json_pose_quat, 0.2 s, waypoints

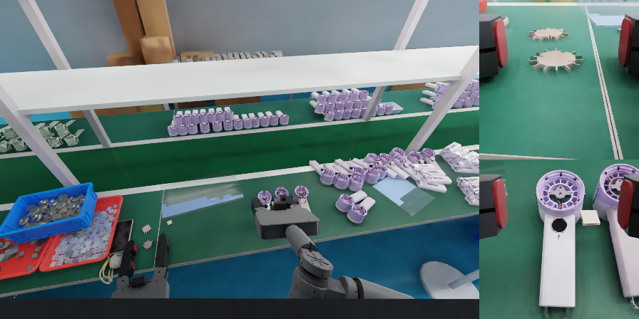R 656 -120 126, 79 7 -60, 8 -100 -1, 106. L 526 384 22, 97 23 -10, 22 -97 -5, 106. Base. Camera 132 1 847, 74 1 -68, 0 -100 0
{"right": {"position": [0.656, -0.120, 0.126], "rotation": [0.024, -0.895, -0.035, -0.444], "gripper": 0.106}, "left": {"position": [0.526, 0.384, 0.022], "rotation": [0.094, -0.738, -0.067, -0.665], "gripper": 0.106}, "base": [0.000, 0.000, 0.000]}

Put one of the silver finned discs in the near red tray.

{"right": {"rotation": [0.018, -0.895, -0.033, -0.444]}, "left": {"position": [0.526, 0.385, 0.022], "gripper": 0.063}}
